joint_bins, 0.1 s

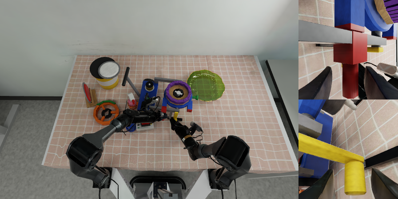R joints 53 101 -17 31 -58 51, 284 -89 58, 83 37 -41, -10 -64 -76, 45. L joints -30 94 -51 -86 32 38, 288 -16 122, 23 -76 -60, -10 -63 77, 39. Camera -42 36 947, 47 2 -88, 1 -100 -2

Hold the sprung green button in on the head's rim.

134 118 134 136 130 124 114 132 121 130 137 132 120 100
